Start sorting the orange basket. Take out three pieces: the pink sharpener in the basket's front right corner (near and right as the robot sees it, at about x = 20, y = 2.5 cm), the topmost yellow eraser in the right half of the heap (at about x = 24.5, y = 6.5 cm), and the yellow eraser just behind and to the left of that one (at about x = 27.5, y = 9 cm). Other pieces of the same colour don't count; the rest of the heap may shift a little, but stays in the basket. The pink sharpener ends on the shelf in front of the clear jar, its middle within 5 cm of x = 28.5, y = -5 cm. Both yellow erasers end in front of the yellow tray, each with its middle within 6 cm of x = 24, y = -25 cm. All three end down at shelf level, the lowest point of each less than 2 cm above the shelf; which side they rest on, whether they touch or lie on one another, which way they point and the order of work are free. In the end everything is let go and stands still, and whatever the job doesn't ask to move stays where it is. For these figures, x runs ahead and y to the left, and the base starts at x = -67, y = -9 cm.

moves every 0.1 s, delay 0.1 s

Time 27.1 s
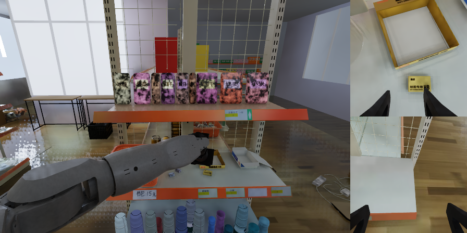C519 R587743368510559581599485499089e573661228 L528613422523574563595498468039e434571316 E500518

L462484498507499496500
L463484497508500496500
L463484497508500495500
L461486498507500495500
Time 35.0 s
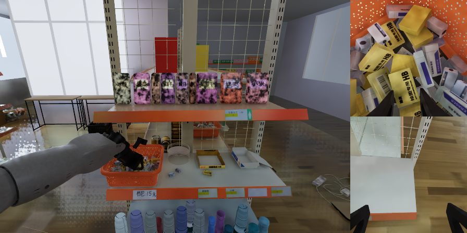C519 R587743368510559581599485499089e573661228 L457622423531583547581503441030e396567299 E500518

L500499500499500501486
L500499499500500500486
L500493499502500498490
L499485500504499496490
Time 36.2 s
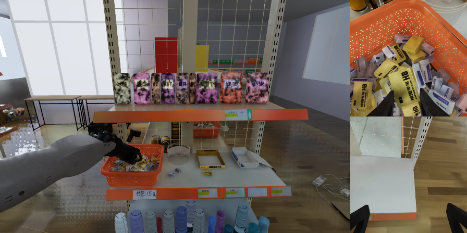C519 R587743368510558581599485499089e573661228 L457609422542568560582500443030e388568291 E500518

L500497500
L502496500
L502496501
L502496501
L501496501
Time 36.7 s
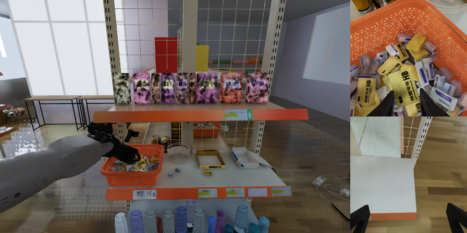C519 R587743368510558581599485499089e573661228 L455609422542567561583500444030e387569290 E500518

L501497500
L501498500
hold
hold
hold
hold
hold
L500498500
hold
L500498500
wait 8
L512491495503500501490
L524484489506501502490
L534483485506502501490
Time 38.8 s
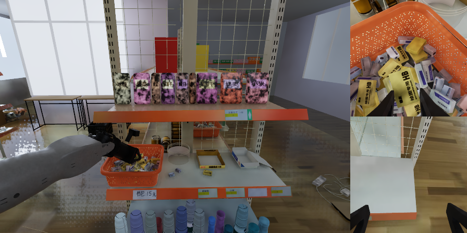C519 R587743368510558581599485499089e573661228 L458607421540566564583503444030e386569290 E500518

L533486485505501501490
L532488487505500501490
L520494491503501501490
L523496492
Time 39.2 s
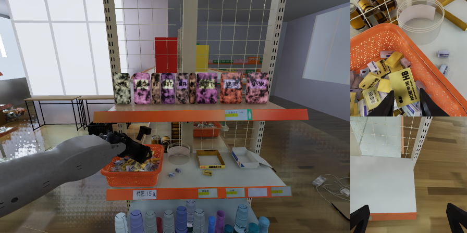C519 R587743368510558581599485499089e573661228 L471602416541561568582509443030e387569290 E500518

L529496492
L535495490501500501490
L528497491
L527501492498502501490
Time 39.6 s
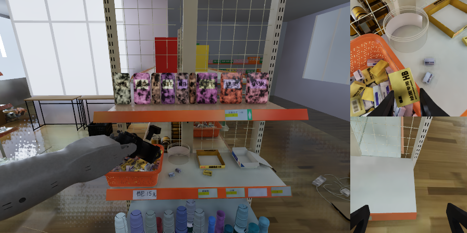C519 R587743368510558581599485499089e573661228 L482599413541559569582510443030e389570293 E500518

L529502494497501502490
L534501494498500502490
L526500495
L528504495497501501490e515492512
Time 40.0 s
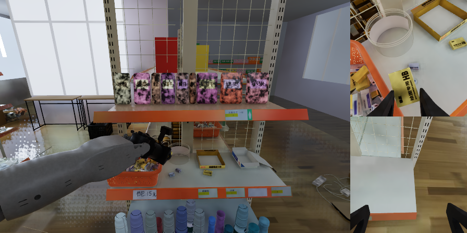C519 R587743368510558581599485499089e573661228 L492600411540561568582510443030e394570297 E500518

L530508495495500502490e519490515
L535509496494501503490
L526496499498501502490
L526498500497501502490
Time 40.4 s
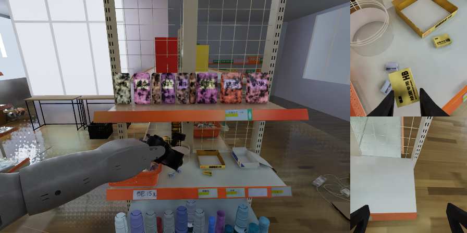C519 R587743368510558581599485499089e573661228 L504605409539567563581508441030e402570302 E500518

L527507500494500502490
L532511501492499503490e530490518
L525506498495500502490e521487513
L527504498496501502490
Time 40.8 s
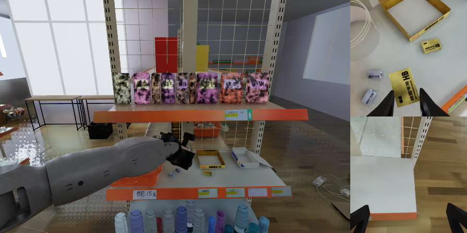C519 R587743368510558581599485499089e573661228 L514609409537573557581504442030e411569307 E500518

L529503502495500502490
L530512503493499503490
L534516499493501502490
L533517497494501502490e531496512
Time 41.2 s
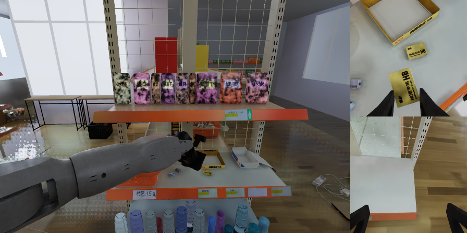C519 R587743368510558581599485499089e573661228 L524612410535577553581502442030e421568312 E500518

L520511498496500502490e520492508
L511511500498500501490
L508507503499500500490
L505510504
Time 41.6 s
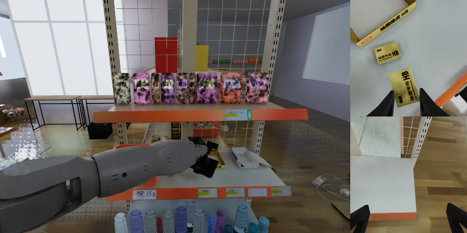C519 R587743368510558581599485499089e573661228 L534619407535581547580500440030e429568315 E500518

L504507502499500501490
L505507500
L504509499
L501509500
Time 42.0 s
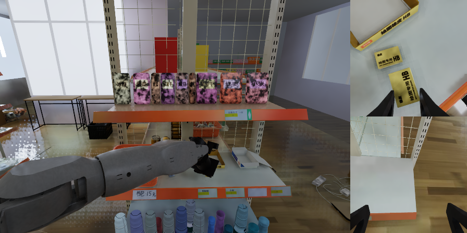C519 R587743368510558581599485499089e573661228 L535620408535581547581500441030e431568316 E500518

L500509501
L500508501
L501507501
L501506500
